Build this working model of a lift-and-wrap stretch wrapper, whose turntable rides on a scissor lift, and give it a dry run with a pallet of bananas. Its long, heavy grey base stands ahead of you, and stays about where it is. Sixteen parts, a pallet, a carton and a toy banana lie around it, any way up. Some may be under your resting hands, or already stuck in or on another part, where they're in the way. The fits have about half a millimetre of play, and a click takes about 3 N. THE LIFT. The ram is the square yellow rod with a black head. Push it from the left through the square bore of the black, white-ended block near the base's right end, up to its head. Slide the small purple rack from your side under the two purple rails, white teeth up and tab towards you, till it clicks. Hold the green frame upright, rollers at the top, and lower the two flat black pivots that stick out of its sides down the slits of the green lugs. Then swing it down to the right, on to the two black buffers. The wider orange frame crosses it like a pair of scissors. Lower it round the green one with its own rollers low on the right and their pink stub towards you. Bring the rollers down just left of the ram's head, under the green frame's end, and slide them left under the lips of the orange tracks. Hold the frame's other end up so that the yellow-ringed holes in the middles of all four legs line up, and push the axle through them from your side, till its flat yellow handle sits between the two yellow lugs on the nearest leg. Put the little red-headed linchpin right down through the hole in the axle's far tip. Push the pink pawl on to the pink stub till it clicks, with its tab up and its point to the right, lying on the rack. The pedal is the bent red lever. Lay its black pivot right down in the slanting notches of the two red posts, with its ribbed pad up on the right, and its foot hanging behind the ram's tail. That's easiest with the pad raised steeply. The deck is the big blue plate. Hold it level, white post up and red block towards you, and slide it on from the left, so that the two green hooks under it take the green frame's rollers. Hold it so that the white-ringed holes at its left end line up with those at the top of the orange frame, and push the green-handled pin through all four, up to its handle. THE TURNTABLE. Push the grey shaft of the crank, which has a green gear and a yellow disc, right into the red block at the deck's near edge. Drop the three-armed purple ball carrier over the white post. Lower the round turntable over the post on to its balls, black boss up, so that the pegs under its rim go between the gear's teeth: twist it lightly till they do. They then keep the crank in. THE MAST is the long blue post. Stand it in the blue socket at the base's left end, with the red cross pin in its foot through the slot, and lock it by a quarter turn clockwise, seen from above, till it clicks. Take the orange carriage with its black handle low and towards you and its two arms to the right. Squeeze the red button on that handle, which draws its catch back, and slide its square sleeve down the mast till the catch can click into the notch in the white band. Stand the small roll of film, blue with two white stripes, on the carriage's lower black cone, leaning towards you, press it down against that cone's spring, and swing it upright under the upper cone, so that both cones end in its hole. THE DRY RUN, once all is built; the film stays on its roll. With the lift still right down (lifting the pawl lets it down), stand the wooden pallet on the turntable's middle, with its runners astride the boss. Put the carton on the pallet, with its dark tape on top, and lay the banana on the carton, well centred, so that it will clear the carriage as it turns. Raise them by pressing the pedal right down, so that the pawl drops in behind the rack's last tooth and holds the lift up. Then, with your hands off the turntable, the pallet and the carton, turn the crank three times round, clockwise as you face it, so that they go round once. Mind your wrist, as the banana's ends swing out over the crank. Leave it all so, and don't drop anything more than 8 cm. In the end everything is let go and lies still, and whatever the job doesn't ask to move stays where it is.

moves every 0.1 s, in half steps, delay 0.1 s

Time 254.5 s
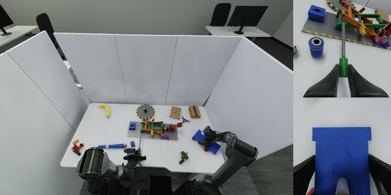C546 R613726355468589533573501569091 L489715328525561575595471491015

R457410497503486501490
R436392494506472499490
R421376494511462500490
R406372496512454497490
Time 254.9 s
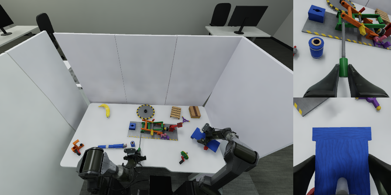C546 R603711354463588530562499578091 L489715328525561575595471491015

R397374496512452497490
R384392499510456498490
R374406502510460498490
R362432509507466497490
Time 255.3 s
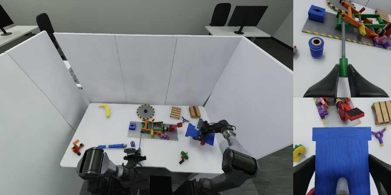C546 R587696354457587525541494591091 L489715328525561575595471491015

R358450515505472498490
R354468521504478498490
R354478526504484498490
R354486532504486498490
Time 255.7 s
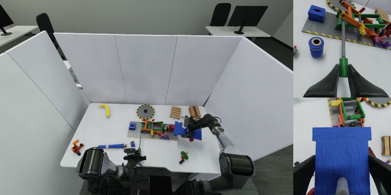C546 R559689355453587516520493598091 L489715328525561575595471491015

R354490537504486498490
R354494541504488498490
R355496543502490499490
R368504548502494499490
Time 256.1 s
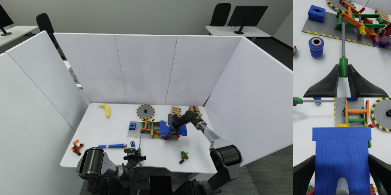C546 R535690360453588510509493599091 L489715328525561575595471491015

R380510549500496500490
R395518554498500501490
R403522557496502502490
R408526559496502500490
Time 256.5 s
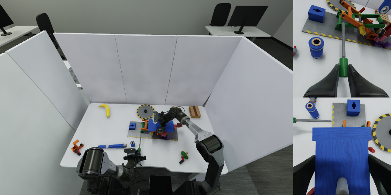C546 R516695368453588507506495600091 L489715328525561575595471491015

R412530557494504501490
R413532554494504501490
R414530554492504501490
R436530542494504501490
